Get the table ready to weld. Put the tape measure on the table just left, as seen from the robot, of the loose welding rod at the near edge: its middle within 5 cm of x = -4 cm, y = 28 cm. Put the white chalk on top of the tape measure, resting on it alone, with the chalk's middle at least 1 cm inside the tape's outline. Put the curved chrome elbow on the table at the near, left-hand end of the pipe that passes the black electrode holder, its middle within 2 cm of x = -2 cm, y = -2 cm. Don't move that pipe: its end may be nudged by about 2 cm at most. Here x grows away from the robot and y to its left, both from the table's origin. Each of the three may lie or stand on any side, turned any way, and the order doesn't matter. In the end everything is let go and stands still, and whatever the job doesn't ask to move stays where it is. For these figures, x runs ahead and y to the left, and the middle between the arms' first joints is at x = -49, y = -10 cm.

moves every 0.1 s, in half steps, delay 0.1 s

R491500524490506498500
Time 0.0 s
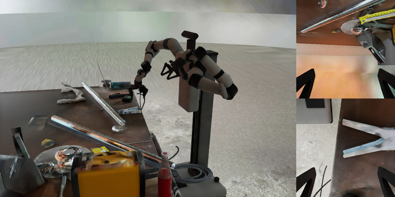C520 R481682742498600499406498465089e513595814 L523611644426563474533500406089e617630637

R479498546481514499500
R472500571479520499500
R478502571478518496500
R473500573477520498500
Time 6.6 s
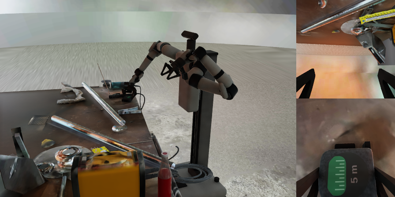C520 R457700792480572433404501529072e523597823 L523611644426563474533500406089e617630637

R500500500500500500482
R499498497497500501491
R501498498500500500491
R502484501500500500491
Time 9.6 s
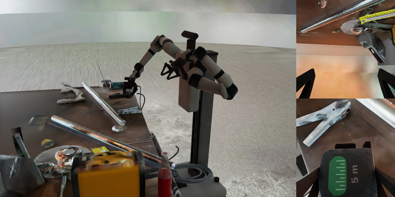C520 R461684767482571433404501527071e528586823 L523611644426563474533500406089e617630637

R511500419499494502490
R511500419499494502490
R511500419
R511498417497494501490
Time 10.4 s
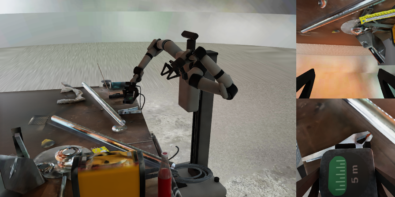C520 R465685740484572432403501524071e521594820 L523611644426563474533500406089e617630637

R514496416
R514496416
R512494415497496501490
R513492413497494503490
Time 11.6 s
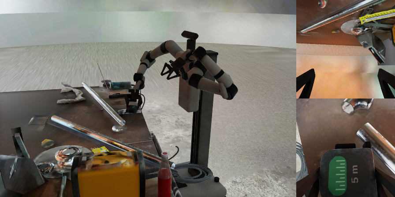C520 R473685694488571431402500518071e503616801 L523611644426563474533500406089e617630637

R517496419
R519494420496498501490
R519496420
R518498421
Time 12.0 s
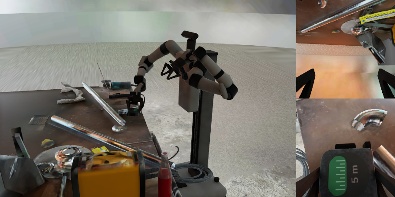C520 R476684679488571430401500517071e499623791 L523611644426563474533500406089e617630637

R521496418
R521496418496498499490
R521496418
R521494420e505548434
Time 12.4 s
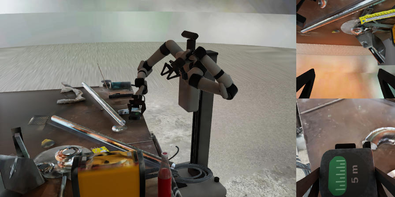C520 R480685665489571430401501516071e497630778 L523611644426563474533500406089e617630637

R523494419496498501490e509550433
R523496419
R522498423
R519492420
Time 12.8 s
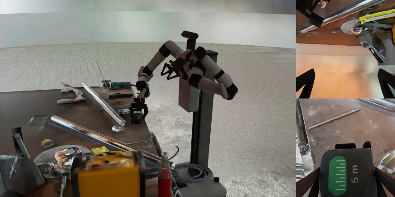C520 R484685651490570430401501515071e498637765 L523611644426563474533500406089e617630637

R521490418495500502490e520532428
R523490419e526532429
R527494420
R527494420496498499490
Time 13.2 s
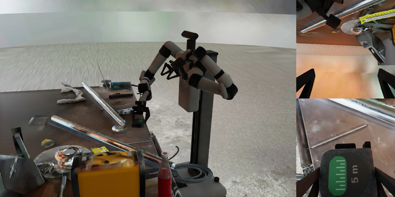C520 R487685637489570429401500516071e501640751 L523611644426563474533500406089e617630637

R523490419
R525490420e531508426
R526488416493498502490e535508428
R530490417494498498490
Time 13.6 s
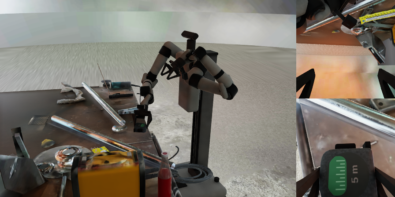C520 R489685624489569429401499515071e505640739 L523611644426563474533500406089e617630637

R529492419
R525492420
R526494418494498500490
R520514435494498500490
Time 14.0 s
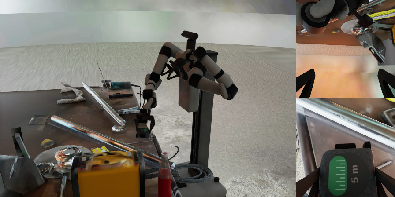C520 R493687610489570429401499514071e511637726 L523611644426563474533500406089e617630637

R515524452e534488455
R512528468e528492463
R515512478
R511504481
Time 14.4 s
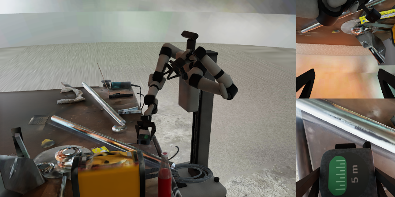C520 R495695604490570429401500514071e517633716 L523611644426563474533500406089e617630637

R505504481
R505510485
R509510488
R510504484
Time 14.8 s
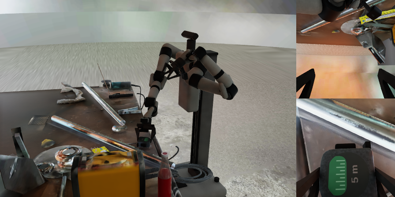C520 R494697602489569428401499514071e518631714 L523611644426563474533500406089e617630637

R510500484
R510498484e510510495
R509500486e510518497
R511502487
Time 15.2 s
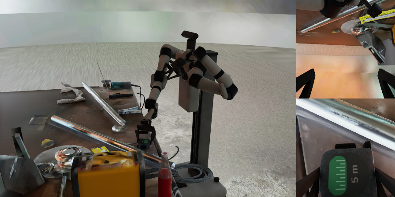C520 R494700601489568428401499514071e520631712 L523611644426563474533500406089e617630637

R510496489
R510494491
R506494494
R506494494
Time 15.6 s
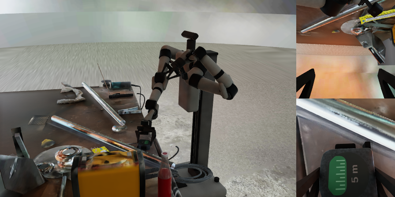C520 R495700601489568427401499514071e521633712 L523611644426563474533500406089e617630637

R506494494
R506494494
R505494493
R502494494
R499494496
R499496497
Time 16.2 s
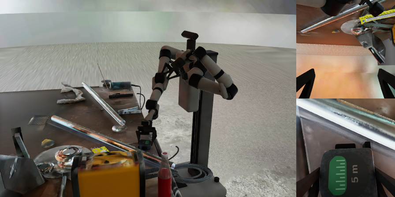C520 R496700600490568427401500513071e522634712 L523611644426563474533500406089e617630637

R499496497
hold
hold
hold
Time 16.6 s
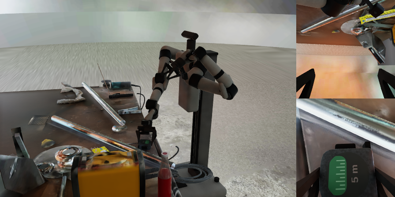C520 R495699600490567427401500514071e522634712 L523611644426563474533500406089e617630637

hold
R499502502500500500520
R500500500500500500520
R499502502500500500514
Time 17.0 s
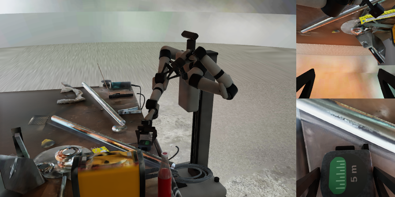C520 R495699599490567426401500514082e522634712 L523611644426563474533500406089e617630637

R500510506
R500510506
R501506504
R499504502
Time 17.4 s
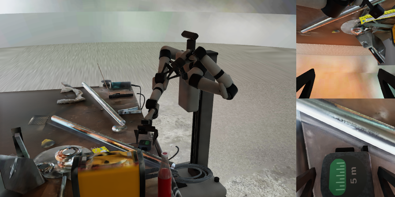C520 R495698599490567426401500514089e522634712 L523611644426563474533500406089e617630637

R500484506
R503468510
R495458515
R489458517
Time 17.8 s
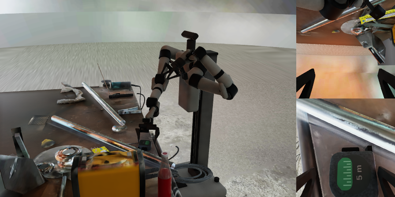C520 R496693600491567426401503514089e520638716 L523611644426563474533500406089e617630637

R491456524504496506491
R488450532507490509491
R478466532513480516485
R471490532517474519490
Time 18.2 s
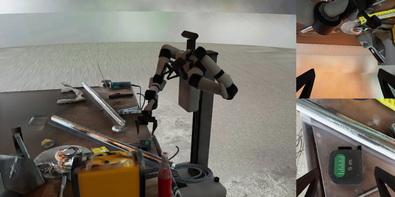C520 R495685604493569428400498508077e516639720 L523611644426563474533500406089e617630637

R465504536520472520495
R460508539522472521500
R462500535522470523500
R462500533520470522500
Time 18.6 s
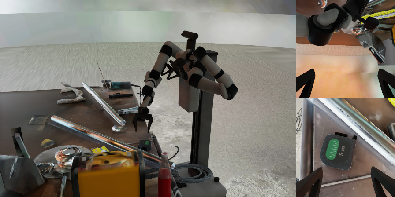C520 R491685612499578438402486483069e509630723 L523611644426563474533500406089e617630637

R460502534520472522500
R459504536520472522500
R462500533520470522500
R460500532520472522500
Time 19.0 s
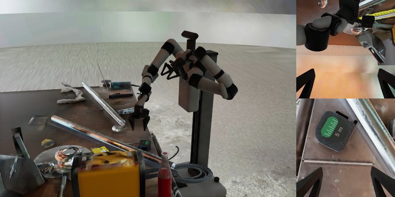C520 R486685617501585447409478463069e506622725 L523611644426563474533500406089e617630637

R460500534518472521500
R462500535518470521500
R459502536520472522500
R458500534520472520500
